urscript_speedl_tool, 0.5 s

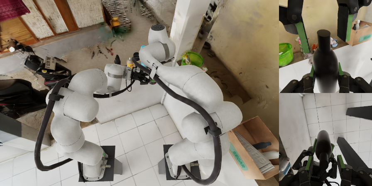R 90 814 622, 2 100 -2, 29 -3 -96, 56. L 92 889 624, 97 21 -8, -8 0 -100, 46. Camera 1186, -1 87 49, 100 1 0

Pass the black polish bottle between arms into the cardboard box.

speedl(in_tool([0.000, 0.000, -0.001, 0.01, 0.00, 0.00]), a=5) # right
rq_move(100) # right
speedl(in_tool([0.000, 0.000, 0.000, 0.00, 0.00, 0.00]), a=5) # left
rq_move(239) # left
